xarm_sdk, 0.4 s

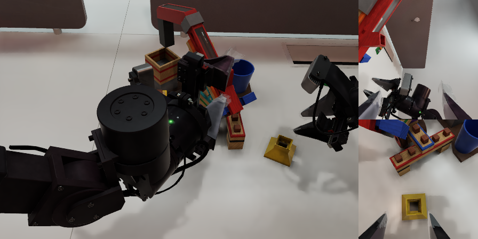R 307 -204 115, 35 56 -76, 86 -51 2, 48. L 249 -28 255, 82 -58 -1, 1 -1 100, 71. Camera -74 40 533, 68 -2 -74, 0 -100 2
right.set_servo_cartesian([307.2, -204.2, 115.1, 178.7, -40.9, 60.1])
right.set_gripper_position(459)
left.set_servo_cartesian([249.5, -28.3, 255.4, 90.6, -0.2, 54.9])
left.set_gripper_position(686)

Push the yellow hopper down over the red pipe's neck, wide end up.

right.set_servo_cartesian([304.0, -215.1, 96.6, 180.4, -36.4, 61.2])
right.set_gripper_position(466)
left.set_servo_cartesian([250.1, -27.9, 256.0, 90.5, -0.1, 55.2])
left.set_gripper_position(698)
